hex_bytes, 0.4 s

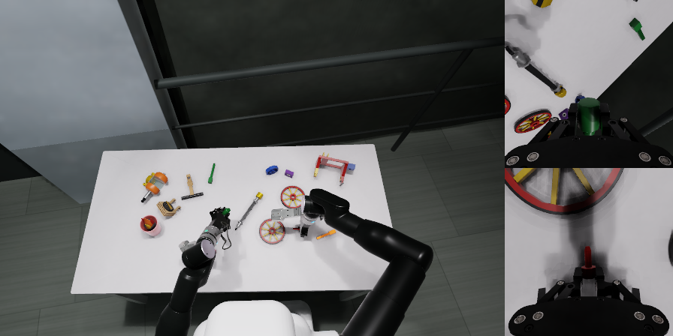R 194 1262 381, -5 100 1, 10 0 99, 13. L -103 1133 400, 21 65 73, -59 -52 62, 20. Camera 1277, 0 89 46, 100 0 0

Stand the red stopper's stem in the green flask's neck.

82C7F365A7EB7E97DFFFF800800800800800800F0B
